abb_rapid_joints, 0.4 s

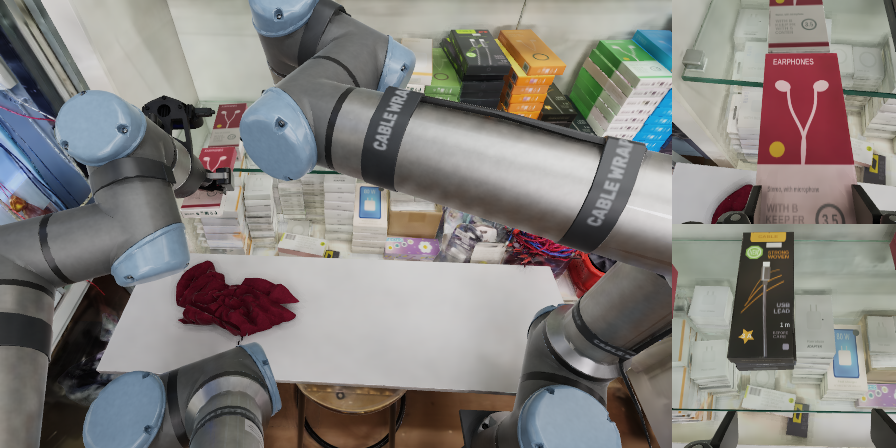R joints -26 -90 -92 -73 63 59, 473 76 382, 52 1 -85, 2 -100 0, 88. L joints -67 -43 -134 -60 80 14, 354 262 321, 57 5 -82, 9 -100 0, 62. Camera -119 -6 773, 66 4 -75, 4 -100 -2
T_ROB_R: MoveAbsJ [-26.1,-89.8,-91.9,-72.7,62.5,58.8], vmax, fine, tool0;
T_ROB_R: g_MoveTo 87.6;
T_ROB_L: MoveAbsJ [-67.1,-42.7,-133.7,-60.0,80.2,14.4], vmax, fine, tool0;
T_ROB_L: g_MoveTo 62.3;

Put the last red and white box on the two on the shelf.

T_ROB_R: MoveAbsJ [-25.9,-89.2,-92.1,-73.3,62.4,59.1], vmax, fine, tool0;
T_ROB_L: MoveAbsJ [-65.6,-44.6,-131.3,-60.6,79.7,15.1], vmax, fine, tool0;
T_ROB_L: g_MoveTo 23.6;
